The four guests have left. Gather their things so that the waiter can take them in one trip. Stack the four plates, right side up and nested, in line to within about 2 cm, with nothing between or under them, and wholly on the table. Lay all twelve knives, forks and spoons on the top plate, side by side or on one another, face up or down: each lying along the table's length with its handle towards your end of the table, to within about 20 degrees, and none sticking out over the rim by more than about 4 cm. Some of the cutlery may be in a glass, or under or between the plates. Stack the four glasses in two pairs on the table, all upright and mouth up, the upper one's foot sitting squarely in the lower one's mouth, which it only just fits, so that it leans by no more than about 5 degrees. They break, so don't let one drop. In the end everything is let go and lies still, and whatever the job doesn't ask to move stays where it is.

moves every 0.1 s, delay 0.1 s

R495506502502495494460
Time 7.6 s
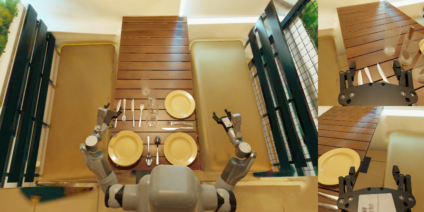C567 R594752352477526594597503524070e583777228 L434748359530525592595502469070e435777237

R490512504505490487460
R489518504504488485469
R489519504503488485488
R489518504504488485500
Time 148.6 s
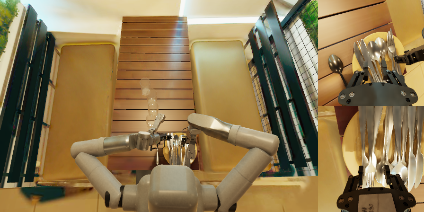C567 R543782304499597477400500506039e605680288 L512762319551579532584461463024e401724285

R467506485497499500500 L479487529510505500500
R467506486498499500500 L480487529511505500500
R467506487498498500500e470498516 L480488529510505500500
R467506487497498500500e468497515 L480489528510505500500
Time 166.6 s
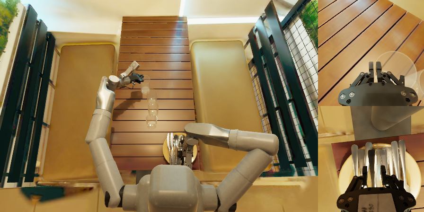C567 R538780287491594466401497516024e609681286 L472757418562555556568500426005e421716303

R491494522499515504500 L481465492503500498496
R492495519499513504500 L482467492
R492495518499513504500 L484466491502500498496
R492495519499513503500e501499498 L483465490502500497496
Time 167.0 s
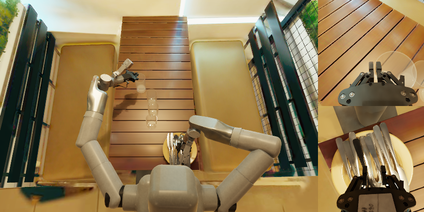C567 R534777295480592467407492536024e611682285 L464746414562553558568500427005e413712298

R492495519499513503500e501499499 L481464490503500497496
R496497512500507502500 L489476495502500498496
R496497512500507502500 L490476493502501498496
R493496516499512503500 L487471489
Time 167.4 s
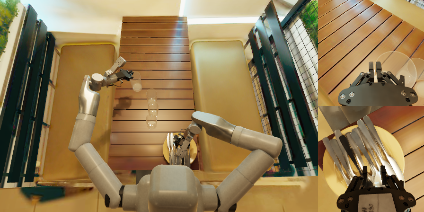C567 R531776301472591469413489548024e611682284 L459737411564551558567500426005e407709294

R492495520499514504500 L480465489502500498496
R496497511499507502500 L489476494
R495496513499509502500 L492477491502500498496
R491494520499514504500 L490473484502500498496
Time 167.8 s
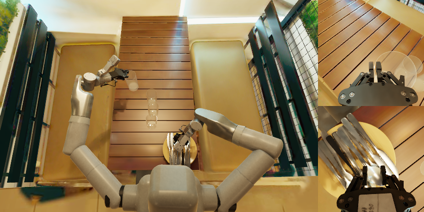C567 R528774307464589472422487561024e612683284 L453729407564550558568499426005e402706289

R493496518499512503500 L488473487503500498496
R492495519499513504500 L494478483503500498496
R488493525499517505500 L500482475
R489492529498520505500 L510489476502501498496
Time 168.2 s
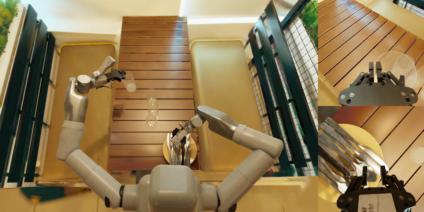C567 R523771316453586480438484577024e612684284 L450721399565547560568500427005e397706283

R489493528498519505500 L521496480503500498496
R489493528498519505500 L530503485
R488493527498519505500 L533504491501501498496
R489492527498519506500 L534504497502501498496
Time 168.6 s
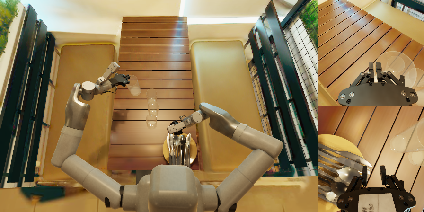C567 R518768328443582493464483592024e613686285 L460722393565544562569500427005e394708279

R489492527498519506500e502510502 L535504499502502498496
R489493528498519505500 L536504500502502498496
R488493527498519505500 L535504501
R488493526498518505500 L534505501502501498496
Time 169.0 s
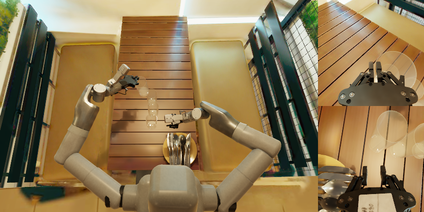C567 R513764340436577509494483598024e613689286 L473726394566543562568500427005e396710282

R488493526498518505500 L533504501502501497496
R488493526498518505500 L522507500
R487493525498518505500 L514508500
R492497514499510503500 L505504501
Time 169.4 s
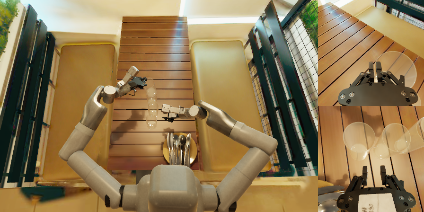C567 R508761352435572525523487597024e611691288 L482729395567540562568500426005e398712285

R493497512499508503500 L503500500
R493496517499512503500 L501497500
R492496515499511503500 L501497500
R494498507499505502500 L501497500
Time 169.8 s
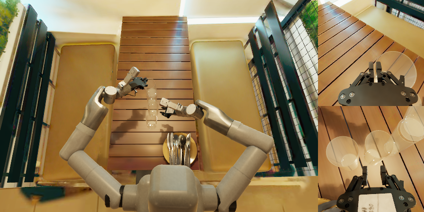C567 R505759358436569534537489592024e609693290 L482730394568540562568500426005e399713285

R496499506499504501500 L501496501
R497499508499506501500 L501496501
R496498507499506502500 L501497501
R496499506499505502500 L501497501
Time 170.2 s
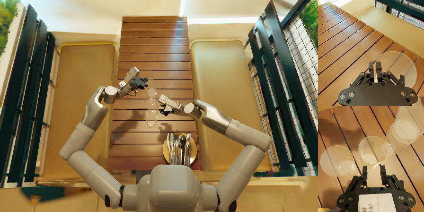C567 R504758361438568538544491589024e608694292 L482730394568540562568500426005e399713285

R497499506499504501500 L501497500
R497500505499504501500 L500497500
R497499505500504501500 L500497500
R497500504499503501500 L500497500
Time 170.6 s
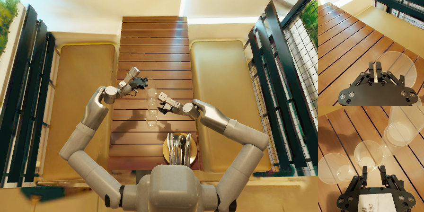C567 R502758364439568541550492586024e606695293 L483730394568540562568500426005e399713285

R498500502 L500497500
L500498500
hold
hold
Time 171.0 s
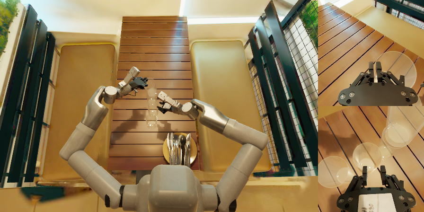C567 R502758364439568542551493586024e606695293 L483730395568540562568500426005e399713285

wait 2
L499501501
L498504502
L498506502
L499508501
L500509500
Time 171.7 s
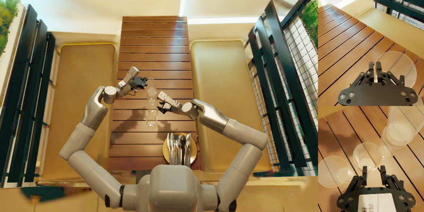C567 R502758364439568542551493586024e606695293 L482730395568539562568500426005e399713285

L498509498
L497507497
L497506496
L497505496
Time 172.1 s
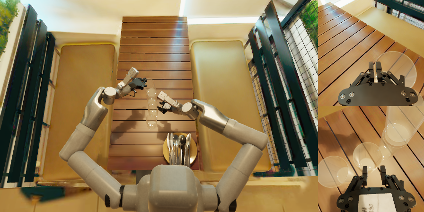C567 R502758364439568542551493586024e606695293 L481732395568539562568500426005e398713285

L500505499498500502496
L503505502497500504496
L506503503497500504496
L506502504497500504496
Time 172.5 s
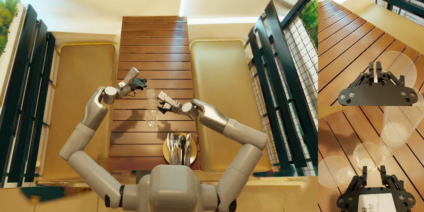C567 R502758364439568542551493586024e606695293 L482733395566543561568500426005e399713286

L505503505496500504496
L505502504497500504496
L505503504497500504496
L506504504497500504496
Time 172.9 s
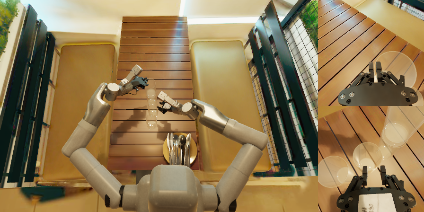C567 R502758364439568542551493586024e606695293 L483733397564550559568500427005e402711289

L505504504497500503496
L504505503497501503496
L503506503497500503496
L503507502
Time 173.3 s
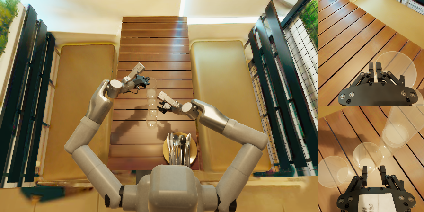C567 R502758364439568542551493586024e606695293 L485734398562554557568500426005e405709292

L502507501
L500508500
L500508500
L500508500
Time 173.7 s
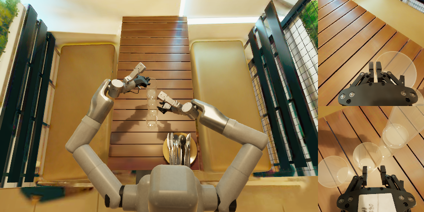C567 R502758364439568542551493586024e606695293 L485736398562554557568500427005e406709293

L500508500
L500507499
L500500500500500500496
hold
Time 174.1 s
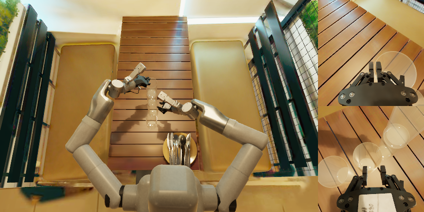C567 R502758364439568542551493586024e605695294 L486736398562554557568500427005e406710293

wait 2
R497498508500505501500 L500501500500500500516
R494495515499510503500 L500501500500500500516
R491494518499512503500 L499502500500500501522
R491495519499513503500 L499502500499500501512
R491504514499512504500 L499502499499500501506
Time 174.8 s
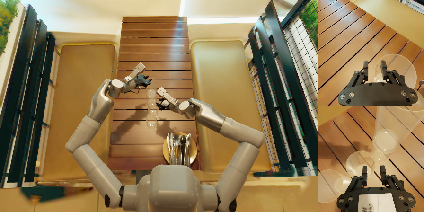C567 R499756372445566551566497575024e602697296 L486735399562553557568500426028e406709293

R493512510499512504500 L499502499
R496511503499507502500 L500493499
R497503499 L500483499
L496473499
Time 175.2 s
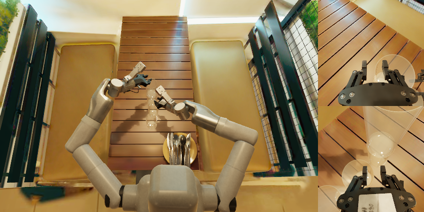C567 R498759374448565556573500568024e599700298 L485731398562554557568500426029e406707293

L492468499
L493478500
L485486499
L476491496
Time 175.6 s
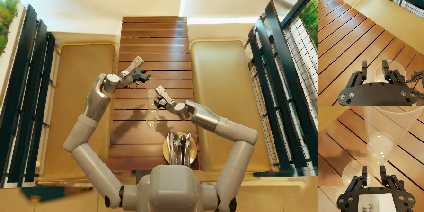C567 R497759374448565556573500568024e599700298 L483720397563553556567500426029e405703292

L468491497
L467495496
L467499495
L467500495
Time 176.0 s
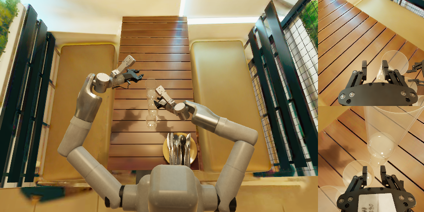C567 R497759374448565556573500568024e599700298 L471716395563553557567500426029e401701287

L469501496
L473502497
L478503497
L487503499
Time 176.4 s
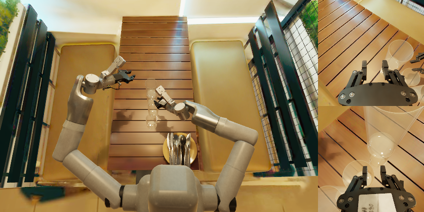C567 R498759374448565556573500568024e599700298 L461715393562553557567500426029e397700283

L490503499
L490504498
L488504499
L490504499
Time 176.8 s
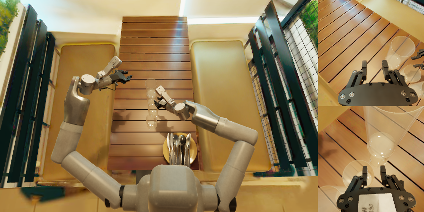C567 R498759374448565556573500568024e599700298 L457715393562553557567500426029e396700282

L491504499
L491504499
L491504499
L492504499
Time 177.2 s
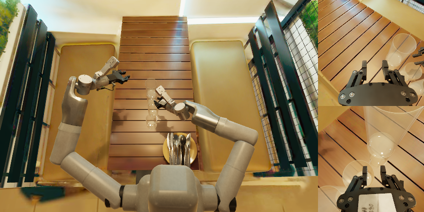C567 R498759374448565556573500568024e599700298 L454715392562553557567500426029e395700281

L495504500
L497505500
L498505500
L498505500
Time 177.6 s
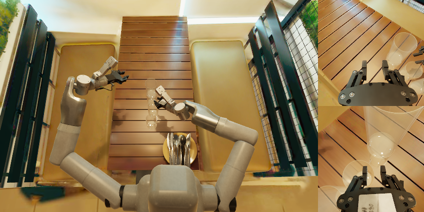C567 R498759374448565556573500568024e599700298 L453715392562554557567500426029e395700280

L499505500
L499505500
L499505500
L499505500
L499505500
L499504500
L499503500
L499502500
hold
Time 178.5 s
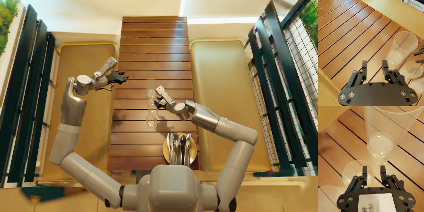C567 R498759374448565556573500568024e599700298 L453715392562554557568500426029e395700280

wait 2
R498509503
R495518506
R495526504
R497527502
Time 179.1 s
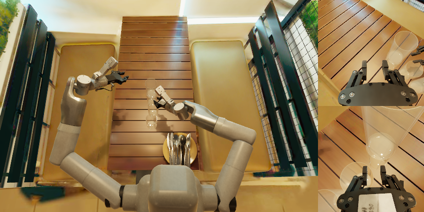C567 R496763376448564557573500568024e597702299 L453716392562554557568500426029e395700280

R499522500
R499517499
R499509499500499500476
R500504499499499500476
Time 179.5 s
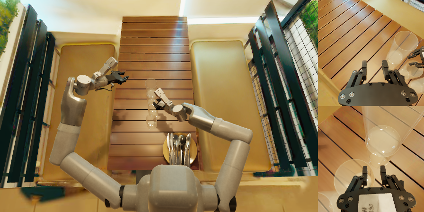C567 R496770376448564556573500568013e596705300 L453716392562554557568500426029e395700280

R500502500499500500488
R501502501
R501502501
R501502501
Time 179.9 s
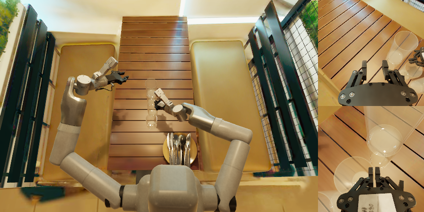C567 R496770376447564556573500568004e596705300 L453716392562554557568500426029e395700280

R501494500
R500486500
R500475501
R499466502
R499476502
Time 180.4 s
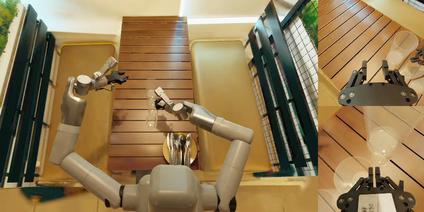C567 R496763375448566555573501568004e597703300 L453716392562554557568500426029e395700280

R498489502
R499497500
R499497500
R499497500
R499497500
R499497501
R499497501
R500498501
R500498501
R499498501
R500498501
R500498501
R499498501
R500498501
R500498501
R500498501
R500498501
R499498501
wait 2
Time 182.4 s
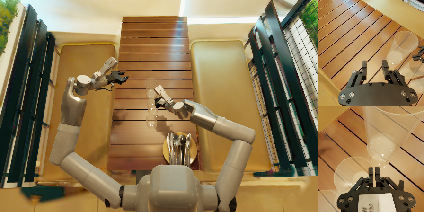C567 R496761376448565556573500568004e598700299 L453716392562554557568500426029e395700280

hold
R507488499
R513477497502500500497
R522464497503500502497
R528460494502500502497
R532456495503501502497
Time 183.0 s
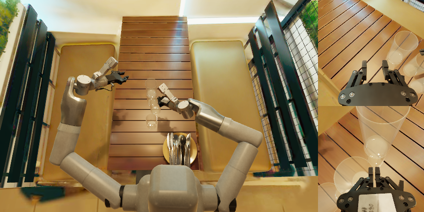C567 R504749374447563557573500568004e605696294 L453716392562554557568500426029e395700280

R532454494503500502497
R532454493503500502497
R533454493503501503497
R529459489503500503497
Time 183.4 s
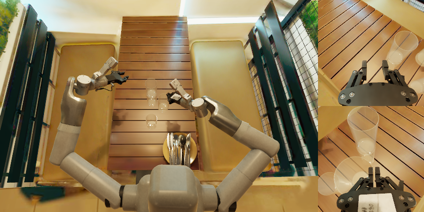C567 R517731371445560559573500568004e615691284 L453716392562554557568500426029e395700280

R527463487503500502497
R519473481
R513480477502500501497
R498493474502500501497
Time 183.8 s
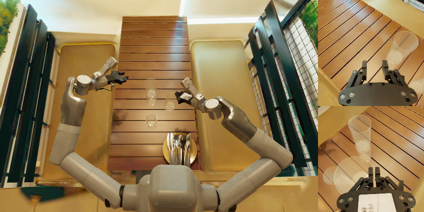C567 R526719364444557560573500568004e622689275 L453716392562554557568500426029e395700280

R487501474
R475506477501499502497
R472506483
R469509487501499501497
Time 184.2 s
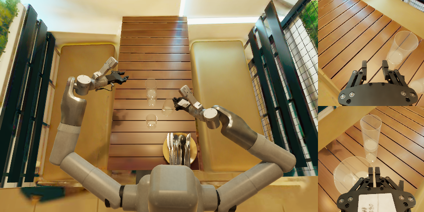C567 R519720356444554562574500567004e623689274 L453716392562554557568500426029e395700280

R466511488
R467511489501499501497
R471511490e486504519
R480510493e490505514
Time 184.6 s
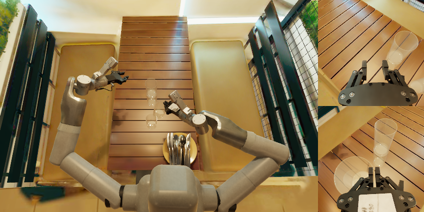C567 R506723352443552563574499568004e618688280 L453716392562554557568500426029e395700280

R483507495
R484506496501500501497
R485506495
R488506495
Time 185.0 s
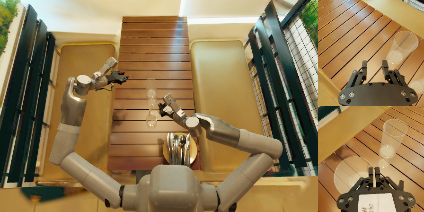C567 R500725351442551564574499568004e614689284 L453716392562554557568500426029e395700280

R491505497
R495504498
R497506499
R497508499
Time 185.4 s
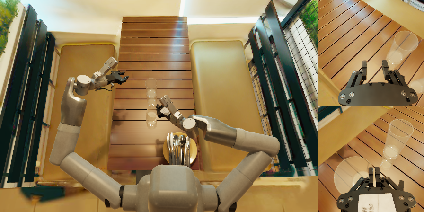C567 R498726350442551564573499568004e613689286 L453716392562554557568500426029e395700280

R496509498
R496509498500499501497
R497507499
R499505499
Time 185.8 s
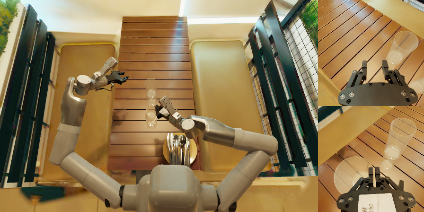C567 R497728350441550563573500568004e612690287 L453716392562554557568500426029e395700280

R500502499
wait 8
R501503502
R501505503
R502505503
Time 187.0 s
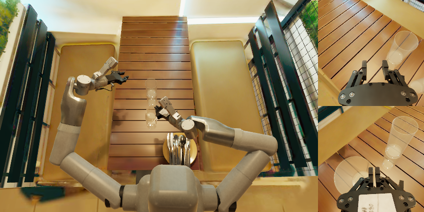C567 R497730350441550563573500569004e612691287 L453716392562554557568500426029e395700280

R502505503
R501505502
R502505500
R503503498
